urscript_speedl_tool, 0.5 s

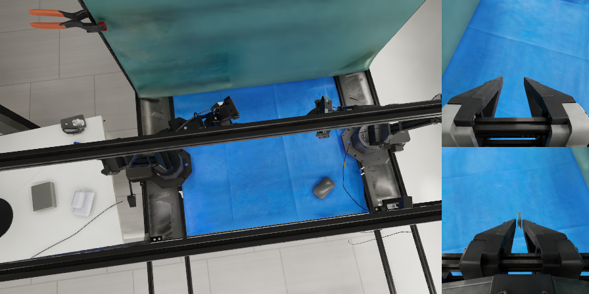R 338 1141 419, -78 62 4, 4 -1 100, 4. L 70 1116 418, 70 65 31, 41 -1 -91, 28. Camera 1396, 0 96 27, 100 0 0

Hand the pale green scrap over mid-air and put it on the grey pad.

speedl(in_tool([0.082, -0.101, 0.142, 0.19, 0.11, -0.13]), a=5) # right
rq_move(254) # right
speedl(in_tool([0.091, 0.183, 0.093, -0.35, 0.30, 0.25]), a=5) # left
rq_move(125) # left
